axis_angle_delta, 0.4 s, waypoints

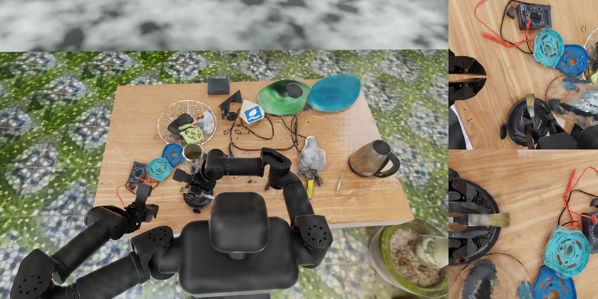R 338 190 41, 12 37 -92, 95 -32 0, 36. L 235 341 123, 40 -14 -90, -34 -94 0, 4. Camera -88 49 1253, 48 -3 -88, -5 -100 1

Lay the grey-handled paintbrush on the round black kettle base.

right position: -0.8 -2.4 4.7; rotation: -0.55 0.67 0.50 0.2; gripper: 3.7
left position: 0.0 0.0 0.0; rotation: -0.79 0.08 -0.61 0.1; gripper: 0.3
